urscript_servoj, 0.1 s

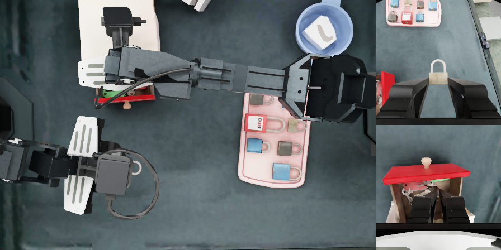R joints -10 55 -56 3 77 79, 74 163 60, -2 27 -96, -5 96 27, 2. L joints -15 -24 38 0 42 -8, -88 139 171, -15 -55 -82, -99 14 9, 29. Camera -2 16 869, -2 0 -100, -1 -100 0
servoj([-0.1795, 0.9527, -0.9792, 0.0588, 1.3357, 1.3716]) # right
rq_move(246) # right
servoj([-0.2595, -0.4177, 0.6626, -0.0022, 0.7315, -0.1453]) # left
rq_move(122) # left

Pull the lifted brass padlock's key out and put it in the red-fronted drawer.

rq_move(179) # right
servoj([-0.2610, -0.3959, 0.6417, 0.0072, 0.7327, -0.1507]) # left
rq_move(255) # left
